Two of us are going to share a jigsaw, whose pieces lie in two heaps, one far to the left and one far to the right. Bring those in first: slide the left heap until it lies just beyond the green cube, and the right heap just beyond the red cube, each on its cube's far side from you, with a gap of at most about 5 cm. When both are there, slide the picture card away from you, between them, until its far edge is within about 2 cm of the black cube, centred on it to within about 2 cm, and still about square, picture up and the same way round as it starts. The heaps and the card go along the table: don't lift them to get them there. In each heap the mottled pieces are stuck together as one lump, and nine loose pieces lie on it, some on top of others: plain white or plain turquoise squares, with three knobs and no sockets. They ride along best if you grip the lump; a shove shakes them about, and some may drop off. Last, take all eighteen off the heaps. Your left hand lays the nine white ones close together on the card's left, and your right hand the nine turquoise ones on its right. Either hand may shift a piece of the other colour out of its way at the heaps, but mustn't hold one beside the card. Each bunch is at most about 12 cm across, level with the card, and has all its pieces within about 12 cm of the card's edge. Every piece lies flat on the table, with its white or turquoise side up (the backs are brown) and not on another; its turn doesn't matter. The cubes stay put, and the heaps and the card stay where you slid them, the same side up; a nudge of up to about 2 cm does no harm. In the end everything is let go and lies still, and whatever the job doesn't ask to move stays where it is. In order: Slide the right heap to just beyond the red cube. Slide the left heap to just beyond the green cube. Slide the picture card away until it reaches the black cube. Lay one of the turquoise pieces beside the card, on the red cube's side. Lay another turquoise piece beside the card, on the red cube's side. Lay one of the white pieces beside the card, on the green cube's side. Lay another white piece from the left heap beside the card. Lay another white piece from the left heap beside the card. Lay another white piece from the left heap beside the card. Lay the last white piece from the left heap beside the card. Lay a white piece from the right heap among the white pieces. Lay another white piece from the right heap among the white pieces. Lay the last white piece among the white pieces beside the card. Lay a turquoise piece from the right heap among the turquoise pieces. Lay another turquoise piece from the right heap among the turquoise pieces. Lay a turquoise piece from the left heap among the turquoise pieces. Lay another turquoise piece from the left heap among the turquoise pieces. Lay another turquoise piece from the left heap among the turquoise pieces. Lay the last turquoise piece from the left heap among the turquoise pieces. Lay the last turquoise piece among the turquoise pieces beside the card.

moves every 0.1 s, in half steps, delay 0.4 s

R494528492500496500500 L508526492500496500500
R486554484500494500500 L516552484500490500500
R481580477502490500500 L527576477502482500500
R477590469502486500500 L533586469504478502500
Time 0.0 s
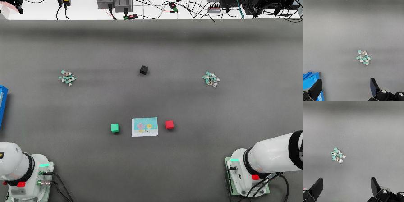C566 R621649414499600497600501508088e624587297 L353654418500600495600500503090e359590302

R475588461504484500500 L535584461504476502500
R475584457504482500500 L533576455504472502500
R477580455506480500500 L531572451506470502500
R477578455506480500500 L529570453506468502500
R477578455506478500500 L529570453506468502500
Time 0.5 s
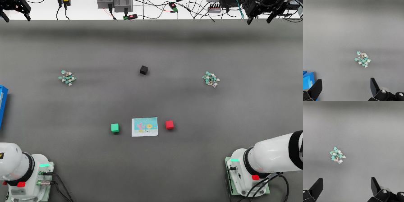C566 R619663413499600495599501513088e624587296 L357668417500600493599501511090e359590301

R477580455506478500500 L529570453506466500500
R479578457506478500500 L529568455508466500500
R479578459506478500500 L529568457508466500500
R479578459506476500500 L529566457508464500500
R479576461506476500500 L529564459506466500500
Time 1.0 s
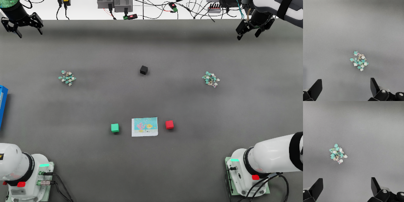C566 R615678408499600496597502523088e624586293 L362682412500600494596502527090e361588298

R479578461506476498500 L529566459506466500500
R477578463506478498500 L531568461506466500500
R479578465506478498500 L529570463506466500500
R479582467504478498500 L529572463506466500500
R481586471504478498500 L529576467506468500500
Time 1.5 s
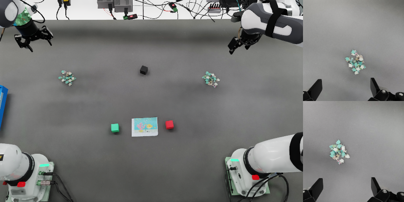C566 R611697402499600497593502536088e623586292 L367700406500600496588502548090e362588297

R483588476504480498500 L529578469506470500500
R481590477504482498500 L529584473504472500500
R481592477502482498500 L529588475504474500500
R481590477502482498500 L527588479504476500500
R481586479502486498500 L525586481504484502500
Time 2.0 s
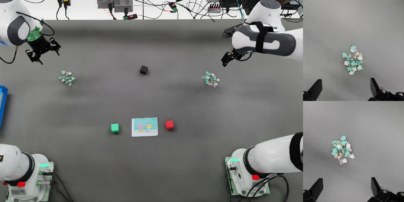C566 R607711396499600498589502546088e622587294 L372713400500600498578501563090e363588297

R482580482502490498500 L522578483504490502500
R484568486502494498500 L518566486502494502500
R486556488 L514554490
R490540492 L510540494
R490532494 L506532496
